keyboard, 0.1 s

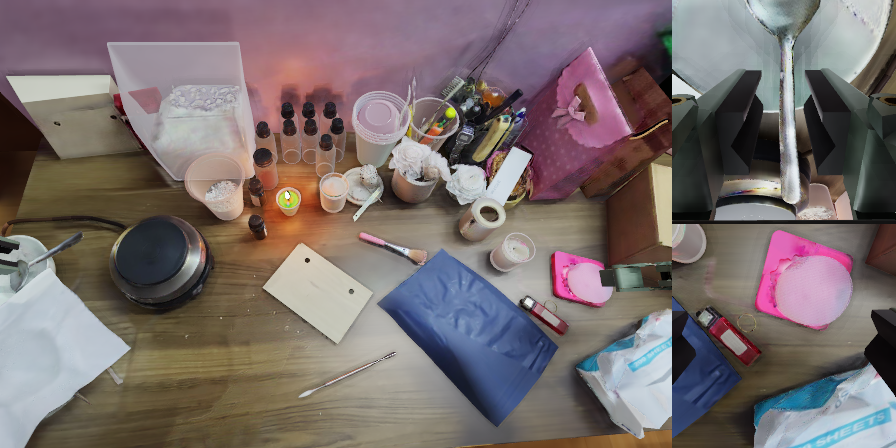R 443 483 153, -1 97 26, 100 0 7, 75. L -455 535 185, 36 93 10, -26 0 97, 21. Camera 626, 5 91 42, 100 -5 0

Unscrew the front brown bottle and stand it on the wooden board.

L> a1 r6 k1 j4 z8
